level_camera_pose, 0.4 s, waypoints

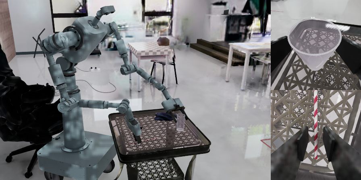R 19 923 1532, 26 96 12, 41 0 -91, 28. L 336 854 1713, 38 51 -77, -90 0 -44, 88. Camera 943, 0 34 94, 100 0 0
R505731633526596512541500409028 L584713678538551423410500456088

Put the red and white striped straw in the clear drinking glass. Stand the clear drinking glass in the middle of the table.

R505731633526596511541500409000 L584714678538552423410501456050
